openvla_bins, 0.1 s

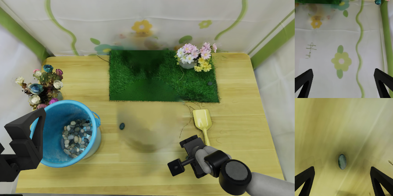R 164 220 658, -7 36 93, -41 -86 30, 81. L -213 27 276, 2 -56 83, -100 1 4, 89. Camera 731, -2 -33 -95

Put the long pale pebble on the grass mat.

128 129 131 128 128 128 198 128 128 128 128 128 128 252
